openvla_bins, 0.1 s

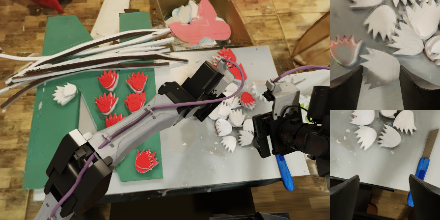R 262 73 578, -16 -11 98, 95 -28 13, 66. L 114 -15 719, 44 -8 89, 66 70 -27, 47. Camera 700, 0 -37 -93

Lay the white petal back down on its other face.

128 128 129 127 128 128 193 128 129 130 128 129 128 116
